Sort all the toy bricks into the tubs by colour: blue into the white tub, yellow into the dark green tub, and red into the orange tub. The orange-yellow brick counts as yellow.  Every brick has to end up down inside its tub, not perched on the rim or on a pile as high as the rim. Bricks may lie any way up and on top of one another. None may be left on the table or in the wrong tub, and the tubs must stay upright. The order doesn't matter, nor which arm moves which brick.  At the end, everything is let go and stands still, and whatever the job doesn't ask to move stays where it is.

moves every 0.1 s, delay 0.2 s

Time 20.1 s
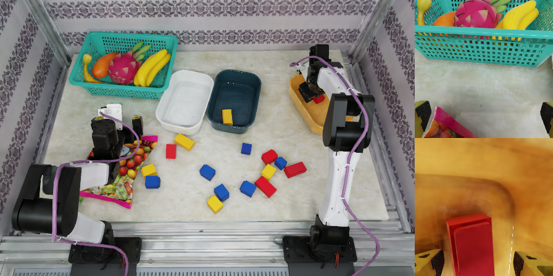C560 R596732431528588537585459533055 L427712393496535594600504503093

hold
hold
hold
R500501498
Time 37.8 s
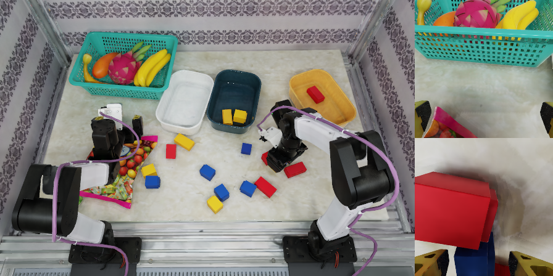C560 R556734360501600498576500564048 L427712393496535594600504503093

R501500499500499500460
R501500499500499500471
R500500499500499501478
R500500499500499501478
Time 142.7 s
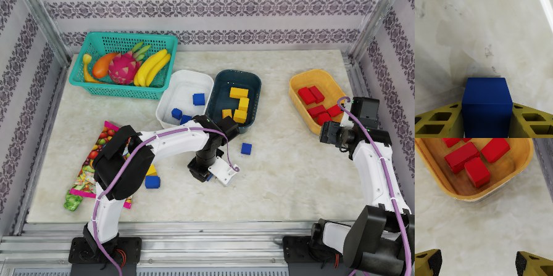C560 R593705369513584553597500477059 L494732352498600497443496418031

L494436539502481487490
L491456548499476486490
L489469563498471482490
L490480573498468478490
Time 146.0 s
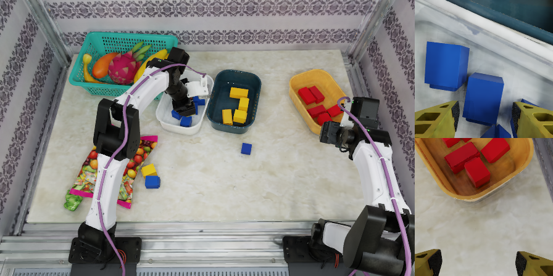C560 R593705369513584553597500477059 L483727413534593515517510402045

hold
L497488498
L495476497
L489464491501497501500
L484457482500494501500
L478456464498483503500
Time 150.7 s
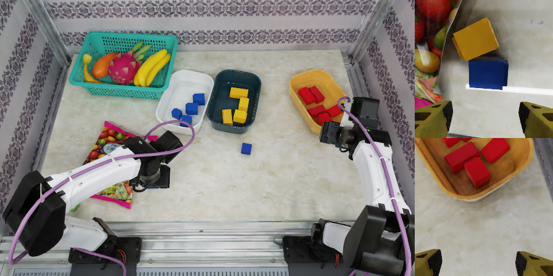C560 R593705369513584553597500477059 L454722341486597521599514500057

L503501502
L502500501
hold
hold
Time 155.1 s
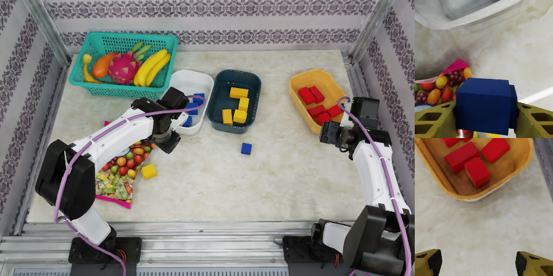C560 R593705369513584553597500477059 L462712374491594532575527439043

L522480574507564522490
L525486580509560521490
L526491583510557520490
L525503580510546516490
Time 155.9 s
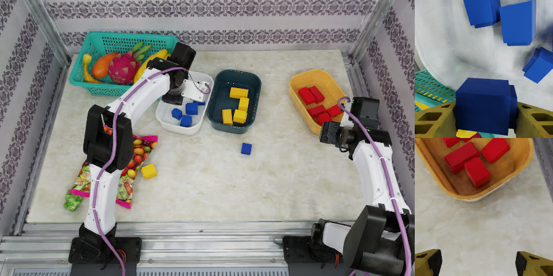C560 R593705369513584553597500477059 L471713419496588547477544413043

L513520521503506498490
L512512514503504497490
L511507510503503497490
L511503509502503497490
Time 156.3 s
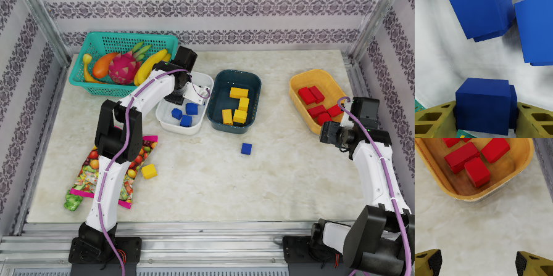C560 R593705369513584553597500477059 L471724426495589546467542415043

L510504506501502497490
L509505505501502497490
L509503506501502497490
L509502506501502497523
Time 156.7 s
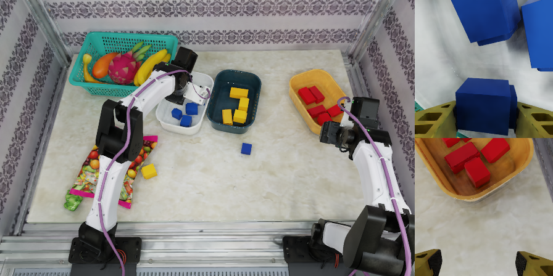C560 R593705369513584553597500477059 L472725427496588547467543416043

L509502505501502497523
L509501505501502497521
L508498505502502497500
L506495505502501498500
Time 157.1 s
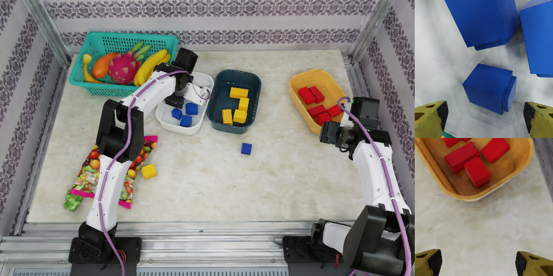C560 R593705369513584553597500477059 L472726427496588547467543416065

L505495504
L503496502
hold
L500503497
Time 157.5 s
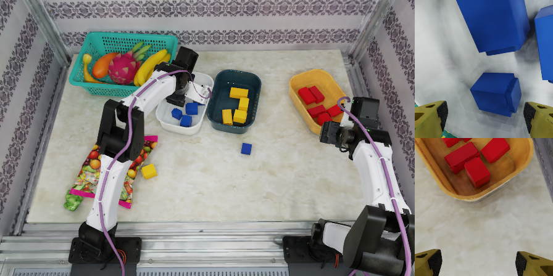C560 R593705369513584553597500477059 L474725429499588548467545417065

L500503498
L500503498
L499503498
L499502498
L499502498
L499502498
L499502498
L498502498
L499502498
L498502498
L499502498
L500486494500498498500
L501470490500495496500
L505455481501487492500
L507440473502480488500
L520431460503468481500
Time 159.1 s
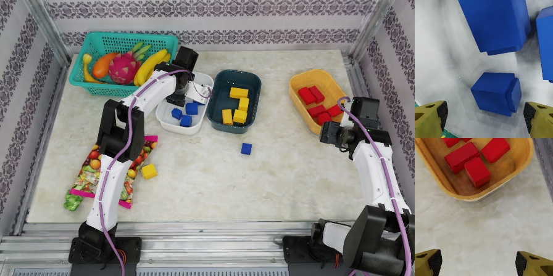C560 R593705369513584553597500477059 L473726428498588547469544416065

L529431449504458476500
L539444439503448470500
L542462433500440466500
L542478432497436464495
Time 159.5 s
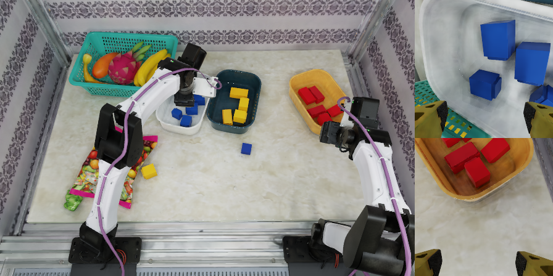C560 R593705369513584553597500477059 L482713418501588547500547412065

L541485435496433463495
L541492437496432465500
L542496438496432466500
L547500440497437469500
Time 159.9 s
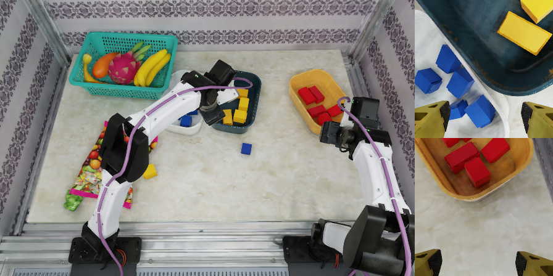C560 R593705369513584553597500477059 L500711397504590543557534425061

L551505442497443473500
L547511451498458481500
L542518461499470488500
L529519480501480493500
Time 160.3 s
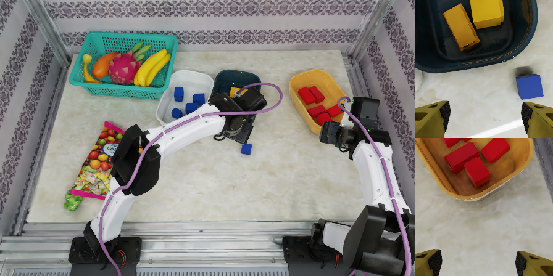C560 R593705369513584553597500477059 L518714377508591541593508464061

L521514495503487494500
L507508506502490497500
L500504510502492498500
L498499511502494498500
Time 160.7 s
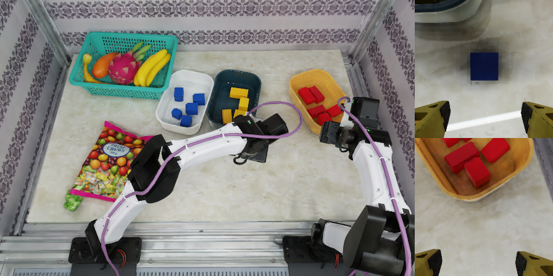C560 R593705369513584553597500477059 L528724366506592538598502478061

L499495511503495498500
L499494510503496498500
L500494509503496498500
L500494508503496498500
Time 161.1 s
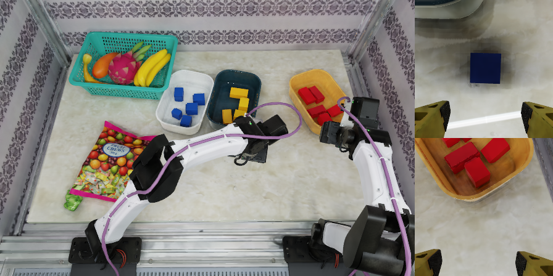C560 R593705369513584553597500477059 L528726367505593537598502481061

L500494508503496498500
L500494508503497499500
L500495507503498499500
L500495505
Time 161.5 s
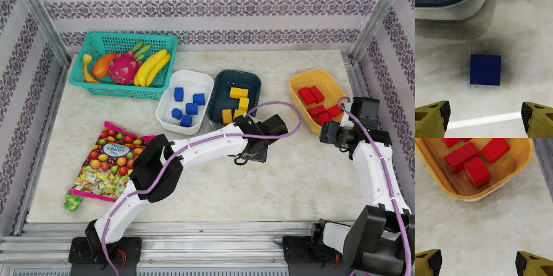C560 R593705369513584553597500477059 L528726367506592538599501483061

L501496503
L501496502
L501497501
L501497500
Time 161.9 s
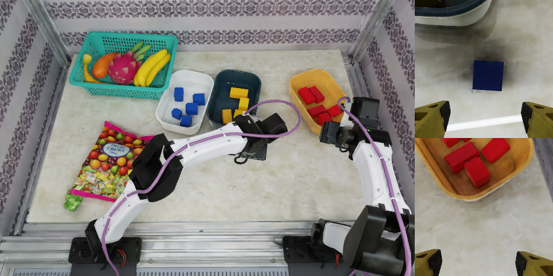C560 R593705369513584553597500477059 L528725369505592540599501484061

L501497500
L501497500
L501498500
L501498499
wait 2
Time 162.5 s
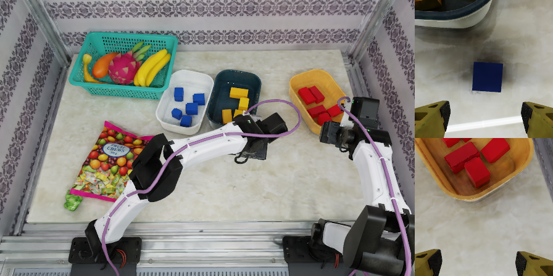C560 R593705369513584553597500477059 L528725369506591540599501485061

hold
L503503504500503499500
L506508509499506497500
L506516511499506497500
L504525511498506498500
L501533507497505501500
L499542502495504503500
L497542497495504505500
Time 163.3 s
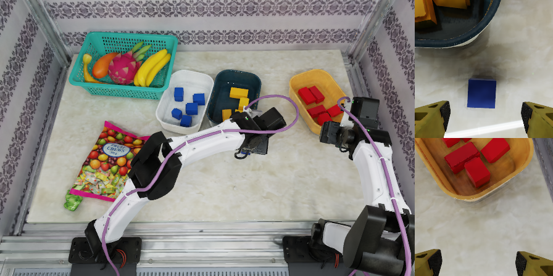C560 R593705369513584553597500477059 L530724374511589543598496483061

L495538494495504506500
L495529493496504506500
L496523494496504505500
L495522494496503504500
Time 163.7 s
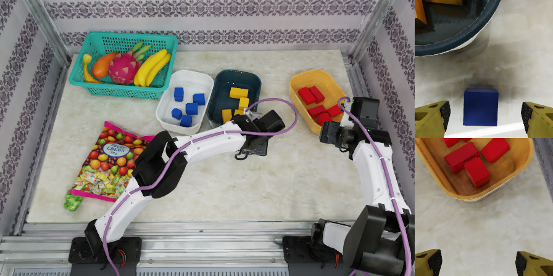C560 R593705369513584553597500477059 L530730375510590543598497482061

L495521494496503504500
L496520494496503504500
L495520494496503504500
L495519494496503504500
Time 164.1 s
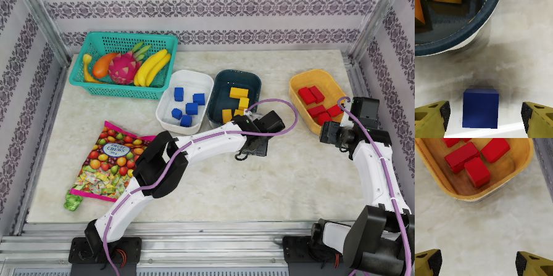C560 R593705369513584553597500477059 L530731375510590543598498482061

L496514494497502503500
L499507496
L500501498
hold
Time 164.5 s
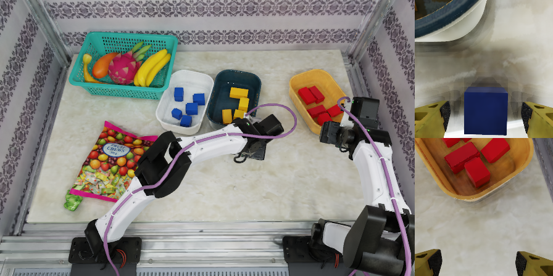C560 R593705369513584553597500477059 L529736374507591540598501480061

hold
L500499500500500499460
L500499500500500499460
L500498500500500499460
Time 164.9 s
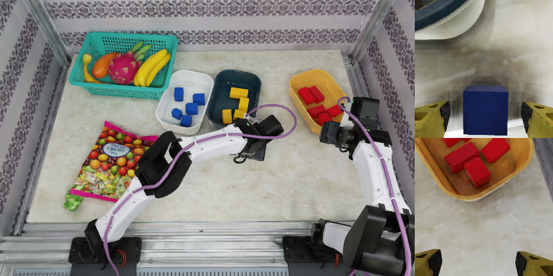C560 R593705369513584553597500477059 L529736374507592539598501479051

L500497500500500500470
L500497500500500500470
L500498500500500500470
L498482494
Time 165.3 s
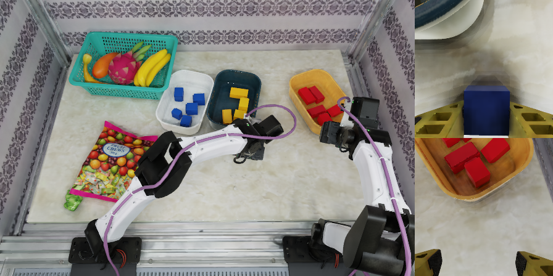C560 R593705369513584553597500477059 L529736374508592540598501479031

L497466488
L494450485501502500490
L491434486502502499490
L484423496504503497490
L476422506505504497490
L469430525506505497490
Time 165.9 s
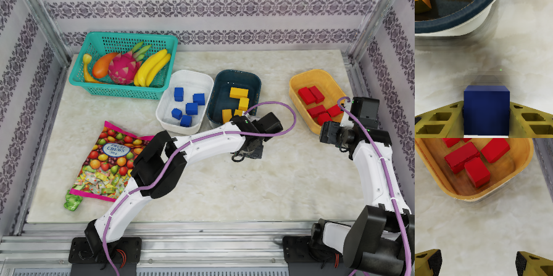C560 R593705369513584553597500477059 L527729372507592539598501479031

L461441540507506497490
L452455558509505498490
L448463566510506499490
L453478572510507498490
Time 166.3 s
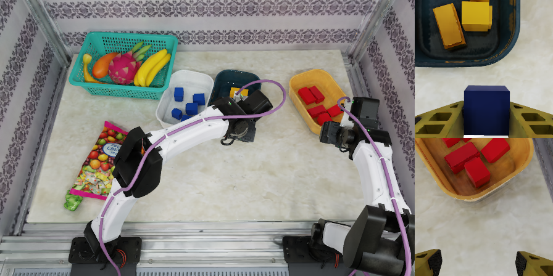C560 R593705369513584553597500477059 L519711380513589544597498475031

L460489577510508498490
L463493578511508497490
L466498580511507497490
L473508578511505496490
